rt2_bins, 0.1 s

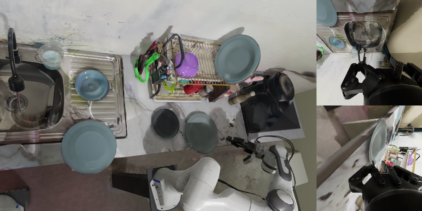R 195 -860 88, 53 66 -53, 20 51 84, 32. L 348 440 396, 49 0 -87, 1 100 1, 87. Camera 150 200 1100, 23 -47 -85, -12 -88 45

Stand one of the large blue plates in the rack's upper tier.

0 127 127 126 128 128 128 158 128 128 128 128 128 128 1
